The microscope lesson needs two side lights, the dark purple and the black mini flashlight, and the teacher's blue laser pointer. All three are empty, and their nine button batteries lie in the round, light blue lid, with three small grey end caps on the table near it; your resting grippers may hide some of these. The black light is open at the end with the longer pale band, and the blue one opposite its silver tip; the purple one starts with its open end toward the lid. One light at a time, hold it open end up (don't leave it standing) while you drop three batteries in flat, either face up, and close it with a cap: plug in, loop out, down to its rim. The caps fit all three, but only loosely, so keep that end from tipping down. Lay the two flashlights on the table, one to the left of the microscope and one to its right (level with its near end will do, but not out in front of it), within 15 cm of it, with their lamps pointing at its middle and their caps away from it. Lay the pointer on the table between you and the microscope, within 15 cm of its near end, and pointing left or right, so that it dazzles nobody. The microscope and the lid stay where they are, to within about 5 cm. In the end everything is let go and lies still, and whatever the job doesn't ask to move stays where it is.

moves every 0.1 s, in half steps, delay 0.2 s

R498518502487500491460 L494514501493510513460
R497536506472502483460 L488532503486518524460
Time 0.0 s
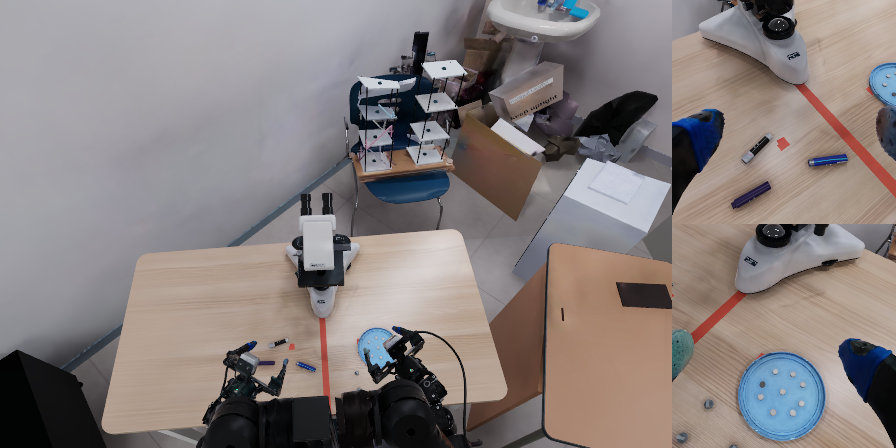C556 R523775340448542575579490560093e560736252 L453770331545532583588500452093e426735238

R491538509468502479460 L483538506483522530460
R489534513470500479460 L480540504483520532463
R489534513470500479471 L482538504483522532475e448488544
R489536513470500479486 L484540504483522530490e447484548
R489536511470502479500 L481540506483522532500
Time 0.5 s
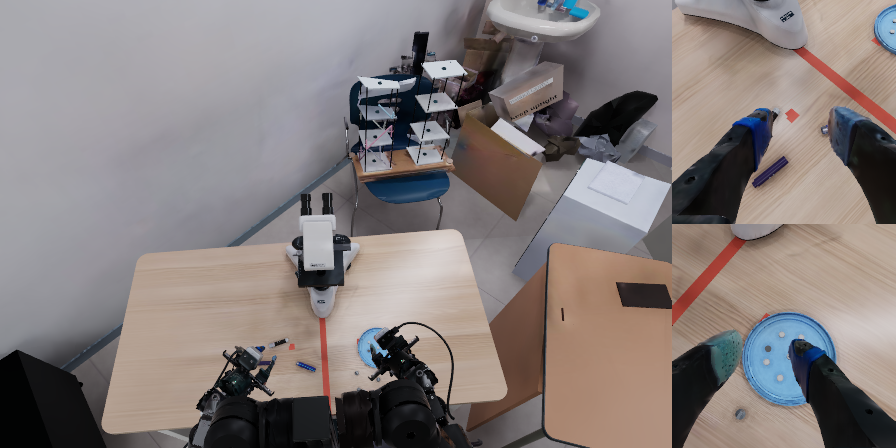C556 R522785341458567561579493561027e560740258 L451777332549551571578511438030e419735244

R491538511468502479500 L481540506483522530500
R491540511468502481500 L481538506483522530500
R491540511468502481500 L478538504483520532500e468488554
R491542511466502480500 L481538506485522532500e468488558
R491542511466502480500 L479538506485522532500
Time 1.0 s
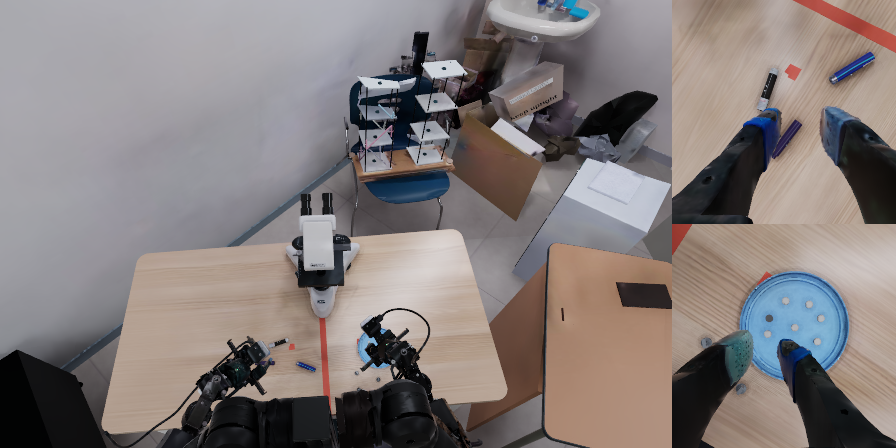C556 R521795343474588539578495562019e557748272 L447786332546572552560518422024e410734255

R491540511466502480500 L479538506483522530500
R493542511465502478500 L479536506483520530500
R493542511467502477500 L481536510485520530500e496508553
R495542507468504479500e466496574 L485536508485522530500e496504557
R496550504481502488500e481494550 L481536506485522532500
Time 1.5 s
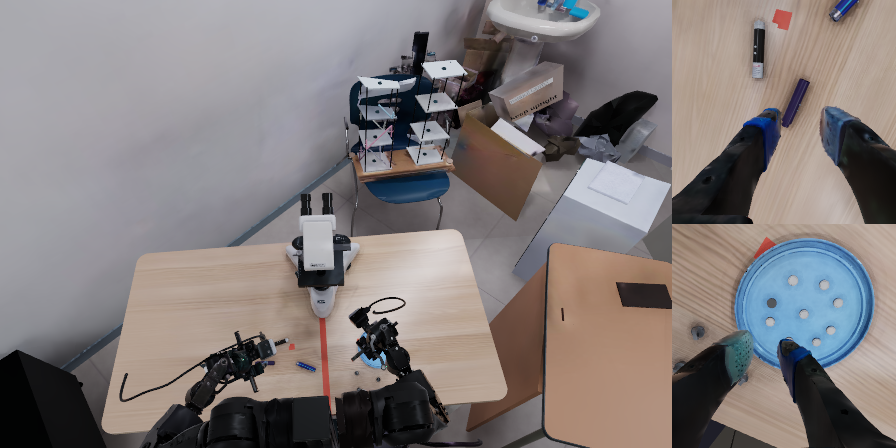C556 R519806345492599511578499562019e548753288 L443796333532589533538520410024e407735267

R500556504493500495500 L477534509485520532500
R502538498 L487536507483520528500
R502514496 L483536508483522530500
L483536508485522530500
R498498504 L485534506487520528500
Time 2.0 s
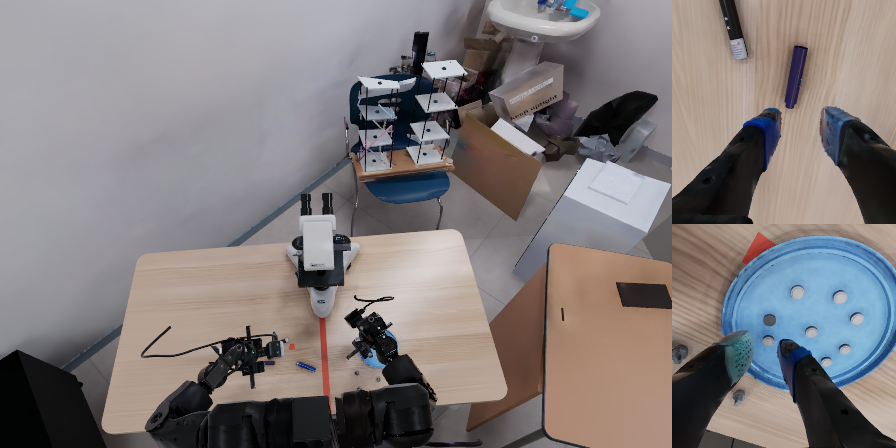C556 R519817345500600499579500561019e543753297 L439804334513598515515513402024e408737281

L490522503490512517500
R498498502 L494518503495504507500
R498500502e511494509 L492518505
Re511494511 L496520500e503496514
R504500502 L498520500e501496512
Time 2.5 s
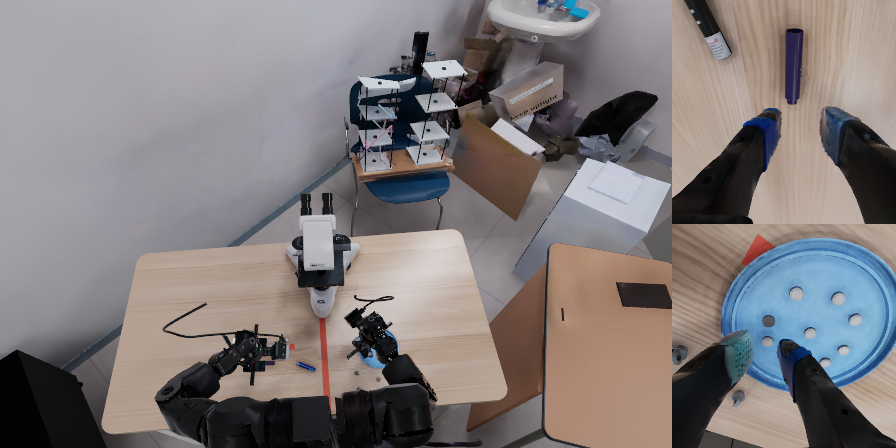C556 R518817345500600499579501561019e543753297 L437810335499600507502507400024e409735291

R506500499 L496518502
L496516502
L498516502
L500512500
L500508500
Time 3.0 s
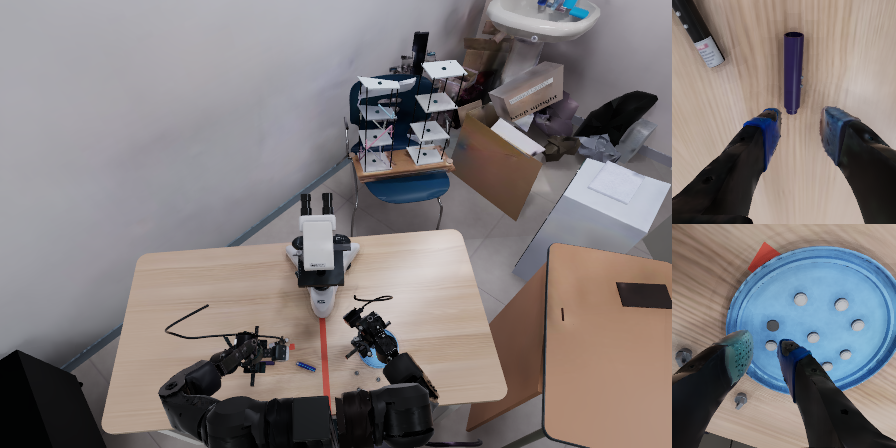C556 R518816345500600500579500562019e544752298 L436814335499600506502506400024e410735293

Re507496507
Re507496507
hold
hold
hold
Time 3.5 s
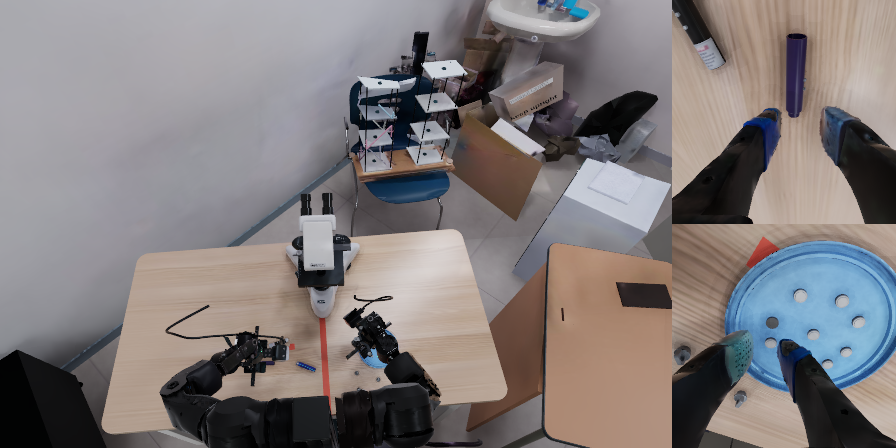C556 R518817345500600499579501562019e545752299 L436815336499600506502506400024e411736294

hold
hold
hold
hold
hold
R502510504 L502510502506500501500
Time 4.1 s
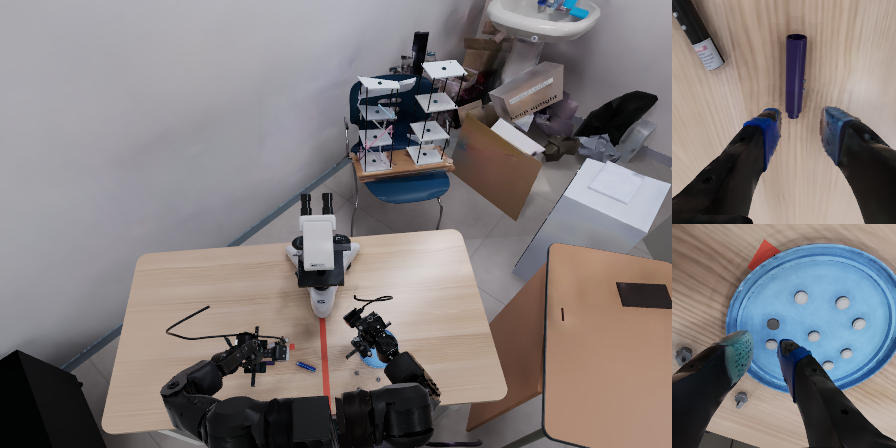C556 R518817345500600499579501562019e545752299 L436815335499600506503506400024e411736293

R505518506 L506518503510500501500
R506522503 L510522499508500499500
R504518500 L508518499506500499500
R500514500 L504516502
R498514500 L502516500
R498510500 L500510500
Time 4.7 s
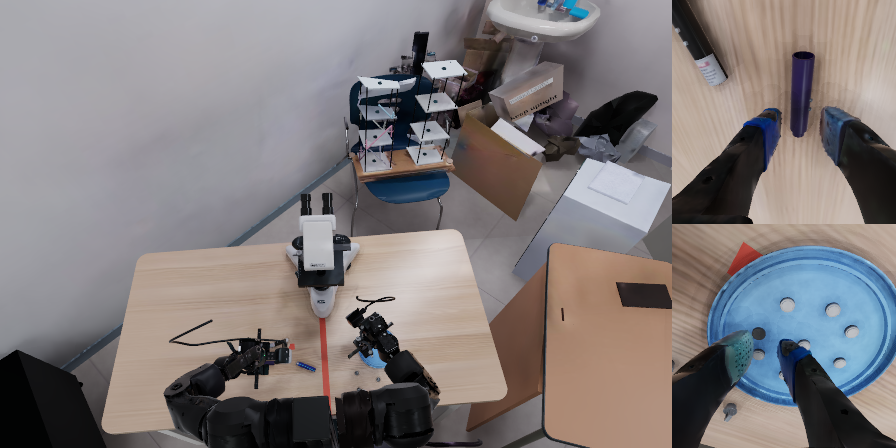C556 R520820346500600500580500561019e545751300 L438819336499599513503513401024e412738293

R498510498 L498510500
R498512498 L498512500
R496510498 L500510500e507510493
R496506496 L500506498e505510491
R498506496 L499506494
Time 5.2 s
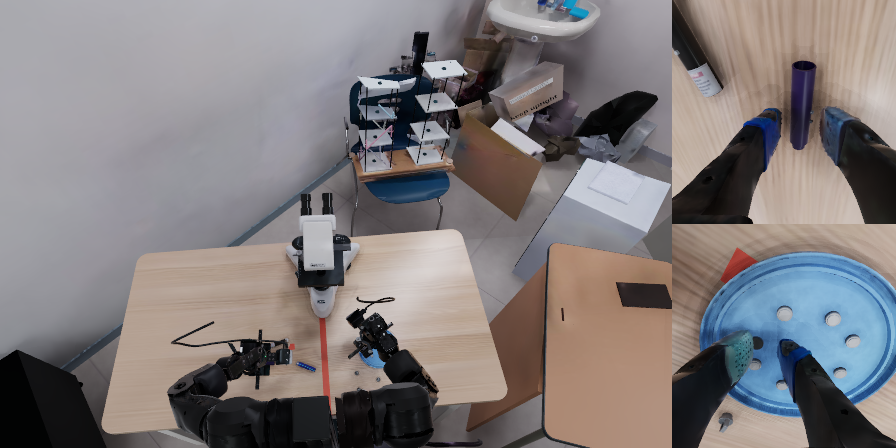C556 R520822347500600500580500561019e544751301 L438821337499599514502514401024e413739293

R498504496 L499506492
R497504494 L499506492
R497504494 L499506492
R498504496 L499506492
R499504494 L499506492
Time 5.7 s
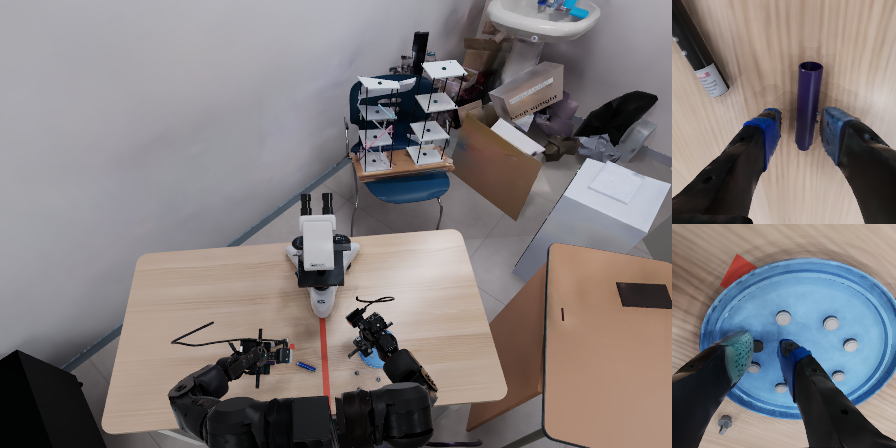C556 R520822347500600500579500561019e544751301 L438821337499599514503514401024e414740293

R499504494 L499506492
R498504496 L499506492
R500502496498500500493 L501502494
R499500494498500500493 L501498494
R500500496498500500490 L501498494498500500475
R502500496500500498493 L501498494500500500475
R504502498 L500498498500500500488
R504502496 L500498498500500500488
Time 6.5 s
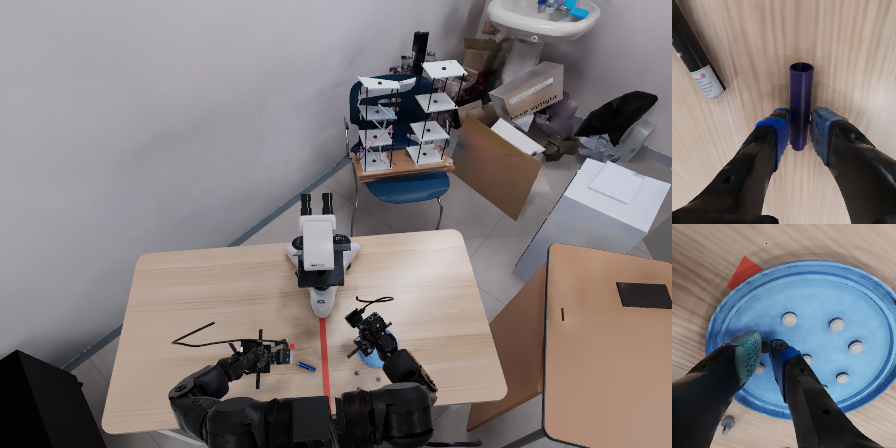C556 R519822347499600500579501561008e543751301 L438822337499599514502514401012e414740292

R504500496 L498498500500500500488
R504500498
hold
hold
hold
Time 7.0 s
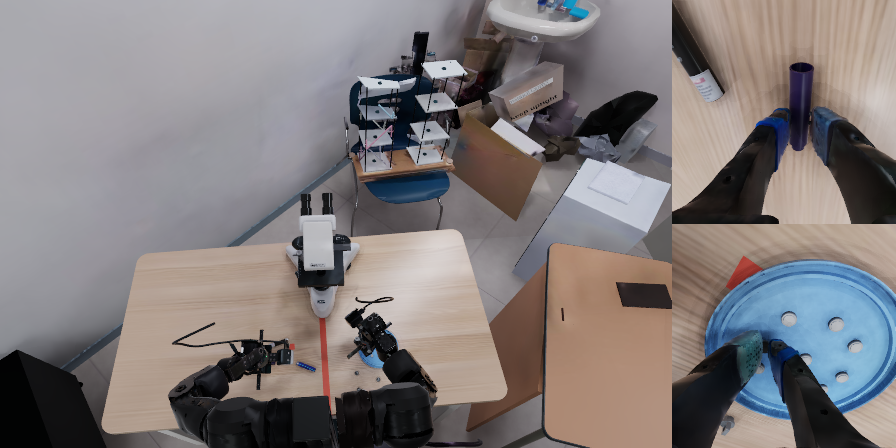C556 R519822347500600500579500561008e543752301 L439822337499599514502514401013e413740292

hold
L500486500499496490490
L502474500500492480490
L509466505501490472490
L521464506502490466490
L533472506502490462490
L535480506502490464490
L541486508500488464490
